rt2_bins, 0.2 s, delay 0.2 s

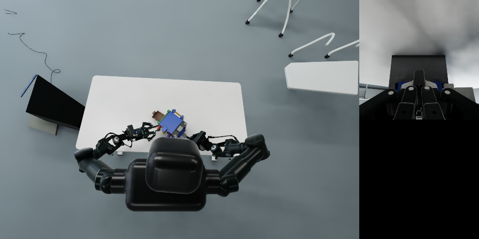R 278 -110 67, 42 57 -71, -80 60 0, 3. L 329 95 120, 38 -89 -24, -92 -39 0, 29. Camera 10 -45 1283, 31 0 -95, 2 -100 1

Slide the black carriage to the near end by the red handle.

0 130 132 128 128 128 128 246 128 128 128 128 128 128 173
